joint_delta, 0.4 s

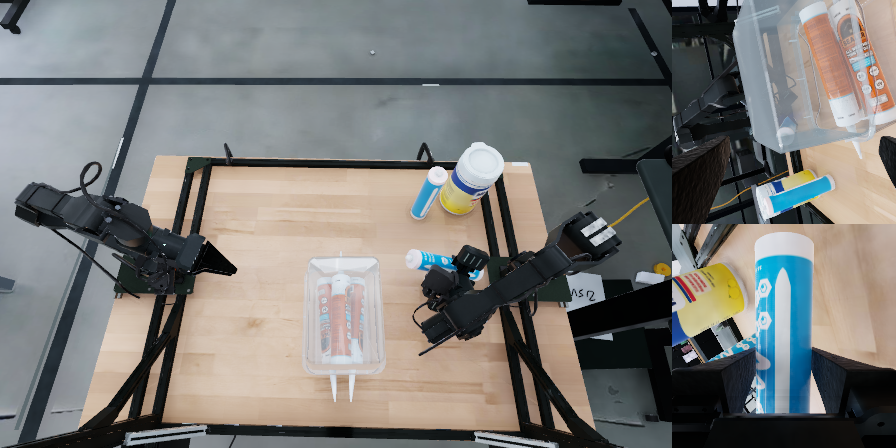R joints 31 98 52 -78 38 66, 11 -274 86, 75 -6 -66, -60 37 -71, 46. L joints -18 32 44 -38 -4 94, -64 228 281, -25 -87 -42, 19 38 -91, 79. Camera -243 14 920, 40 1 -92, 2 -100 0

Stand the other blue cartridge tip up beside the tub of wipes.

R398474445485603790479 L511502498502513504500
